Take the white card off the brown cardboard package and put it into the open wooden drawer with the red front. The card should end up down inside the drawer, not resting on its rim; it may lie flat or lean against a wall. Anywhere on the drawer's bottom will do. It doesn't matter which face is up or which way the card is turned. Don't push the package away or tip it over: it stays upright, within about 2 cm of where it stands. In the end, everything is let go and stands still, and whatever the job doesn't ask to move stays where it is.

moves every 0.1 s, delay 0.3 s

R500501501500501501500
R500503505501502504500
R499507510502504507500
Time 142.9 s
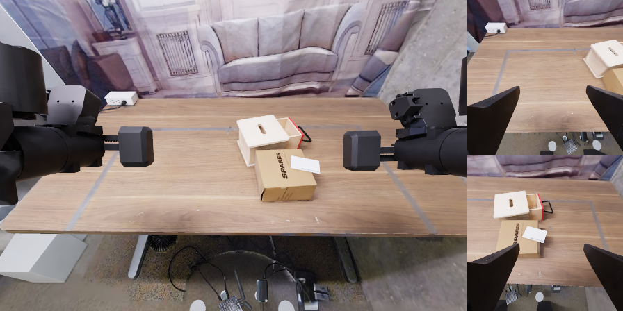C547 R569567320501568573600497502087 L445565320501564577600501498087

R499511514503506511500
R498514517504508515500
R499517520504509518500
R499519522504510521500
R499522521504511523500
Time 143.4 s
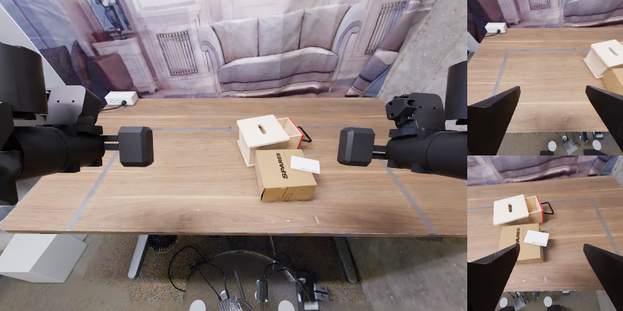C547 R569571324499566575600507494086 L445565320501564577600501498086

R499523520504512525500
R500525518504512526500
R500525516504511527500
R501525513504510527500
R500525509503509527500
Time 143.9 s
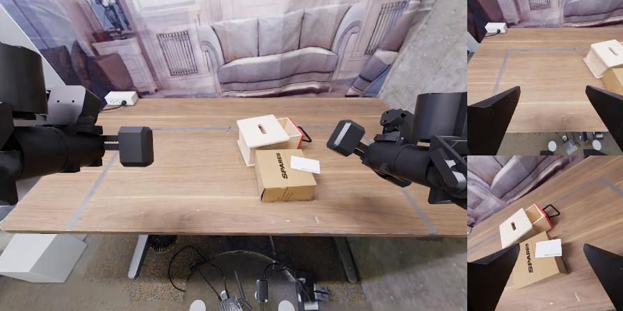C547 R569581332492560579589540478086 L445565320501564577600501498086

R500524506503509527500
R500522503502508526500
R500519500502507524500
R501517498501506522500
R500515497501505520500
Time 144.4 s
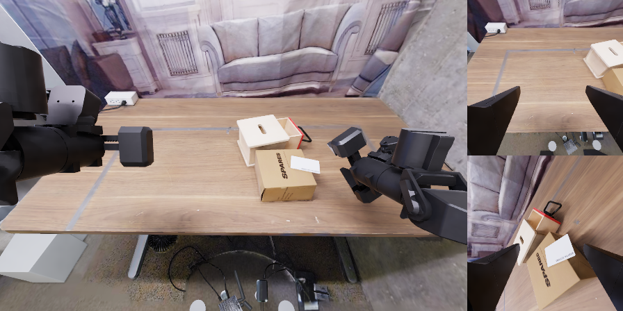C547 R569595338482548586552579466086 L445565320501564577600501498086

R499511496501504517500
R499509496501503514500
R500506497500502511500
R500504498500501506500
hold
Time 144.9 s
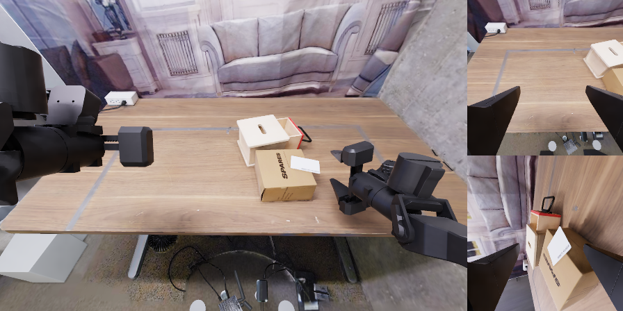C547 R569603337477540589520591464086 L445565320501564577600501498086

hold
hold
hold
hold
hold
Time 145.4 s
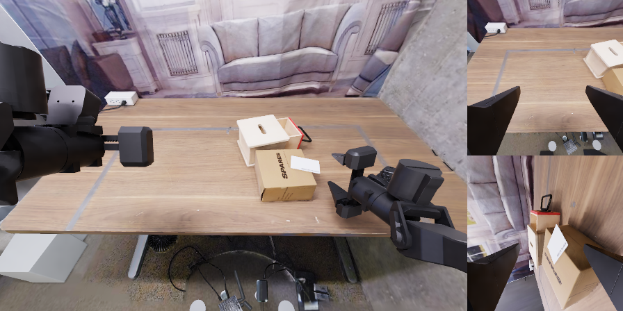C547 R568605336475538589511593464086 L445565320501564577600501498086

R497501508501499501500
R488507524504496501500
R480512535506494501500
R482513529505495501500
R491507514502498501500
R498502503
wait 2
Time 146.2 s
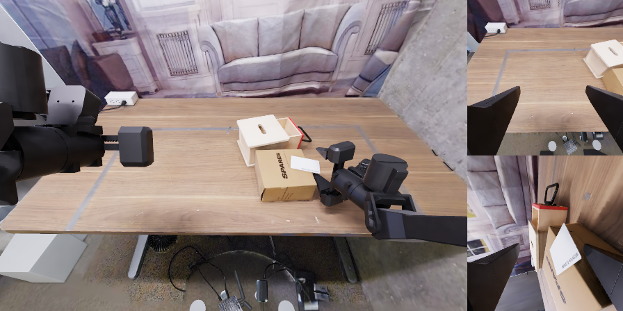C547 R562609346469532590512595470086 L445565320501564577600501498086

hold
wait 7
R499501500500500500460
R500500500500500500460
R500500500500500500460
R500500500500500500460
